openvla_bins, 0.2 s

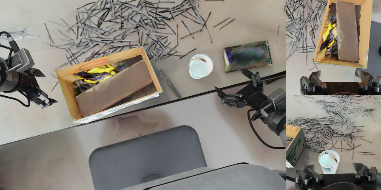R 249 -51 1038, -44 -50 75, 81 -58 10, 88. L -272 -18 1021, 29 12 95, 47 85 -25, 87. Camera 1199, 0 -16 -99

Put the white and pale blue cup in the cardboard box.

120 132 149 122 132 121 255 106 132 123 128 128 128 255
